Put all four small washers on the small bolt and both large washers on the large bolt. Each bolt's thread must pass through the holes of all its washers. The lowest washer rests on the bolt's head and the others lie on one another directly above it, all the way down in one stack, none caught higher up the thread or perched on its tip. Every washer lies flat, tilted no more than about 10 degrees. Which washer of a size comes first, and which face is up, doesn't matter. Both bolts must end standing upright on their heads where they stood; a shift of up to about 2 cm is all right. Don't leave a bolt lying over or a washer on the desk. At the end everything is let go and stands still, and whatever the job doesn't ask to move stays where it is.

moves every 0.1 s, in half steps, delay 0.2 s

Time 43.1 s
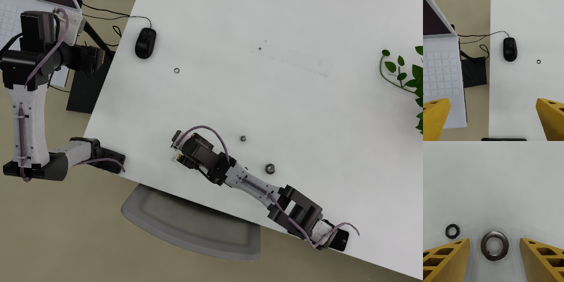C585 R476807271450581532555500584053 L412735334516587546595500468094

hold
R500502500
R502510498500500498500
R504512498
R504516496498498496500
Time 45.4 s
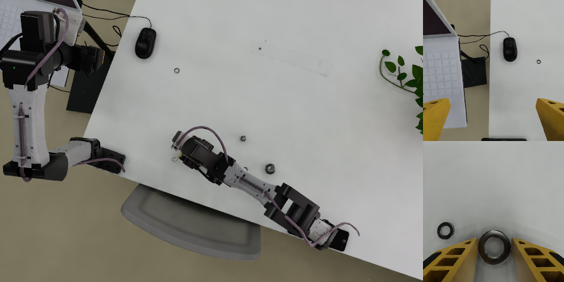C585 R477810271452582532555500584035 L412735334516587546595500468094

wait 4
R488472505503500506490
R475442513507500511490
R477422513507500511490
R477400511507500511490
R491364507507500509490
R501330508507502511490
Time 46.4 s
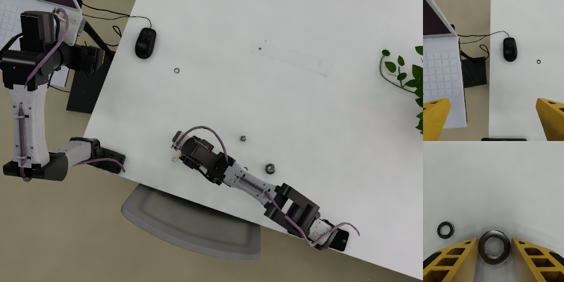C585 R477810270453583530555500584035 L412735334516587546595500468094

R528312503510504515490
R554314500510506515490
R591350488505510510490
R623396483500514502490
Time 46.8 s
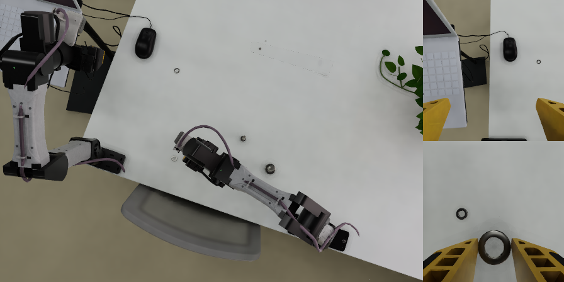C585 R483792267455584529555500584035 L412735334516587546595500468094

R641440479498516496490
R642458475495516494490
R642464473498518496490
R640466475498520498490
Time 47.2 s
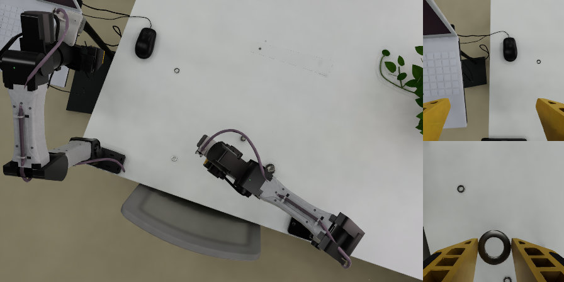C585 R505782262461587530560500580035 L412735334516587546595500468094

R638472475498522498490
R634480475498524498490
R614488478500522500490
R599494481500520500490
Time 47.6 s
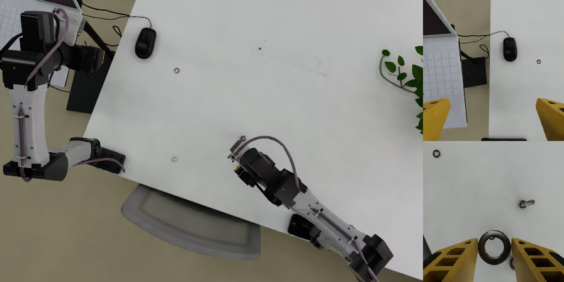C585 R531781256470590531571500570035 L412735334516587546595500468094

R577500486500518500490
R563506487500514500490
R539510492502510502490
R524512495502506502490
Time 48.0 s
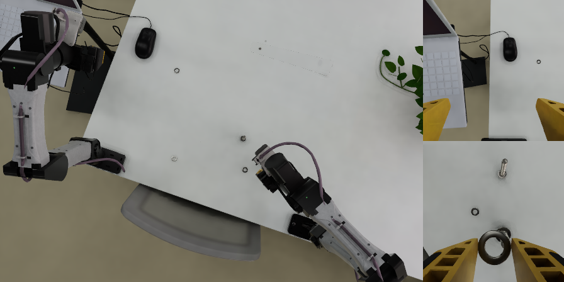C585 R543783253474591532577500564035 L412735334516587546595500468094

R510514503
R507514507504502504490
R507516507504504504490
R509518509504504504490
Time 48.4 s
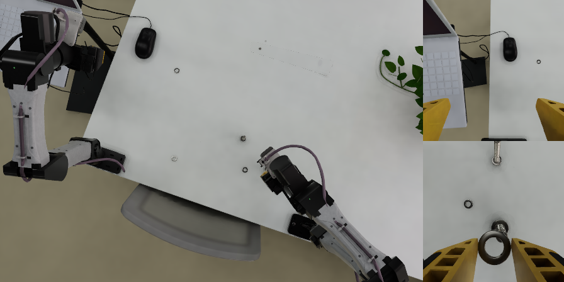C585 R545788252475591532578500563035 L412735334516587546595500468094

R511512509504504504490
R511508511502506502490
R507498509
R505492510
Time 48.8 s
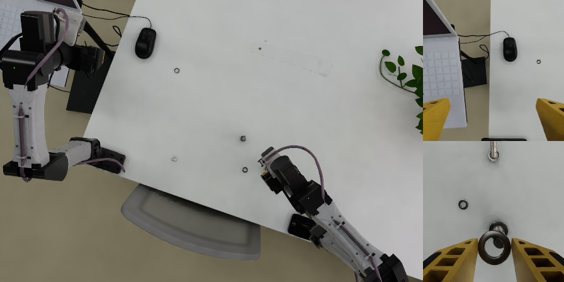C585 R546792252475591532579500561035 L412735334516587546595500468094

R505492508
R503492508
R503492508
R503492508
R503492506
R500492504
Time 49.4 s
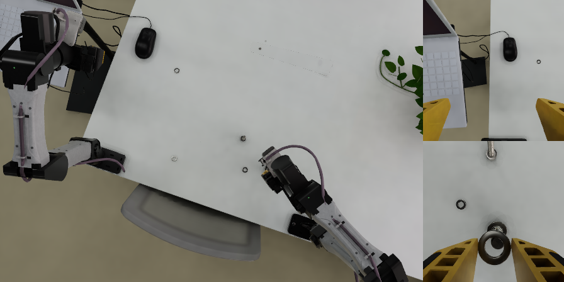C585 R547792253475591533580500561035 L412735334516587546595500468094

R498492504
R498492504
R498492504
R498492502
R498494502
R498496502
